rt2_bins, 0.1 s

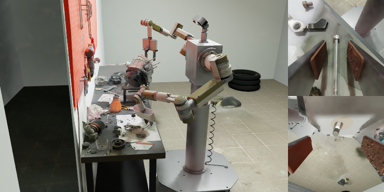R 308 -480 360, -2 -2 -100, 66 -75 0, 84. L 385 88 20, -32 -48 -82, -76 64 -8, 34. Camera 609 1837 867, -10 -93 -34, -99 11 0

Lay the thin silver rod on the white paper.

0 128 128 128 128 128 128 0 128 128 133 128 128 128 155
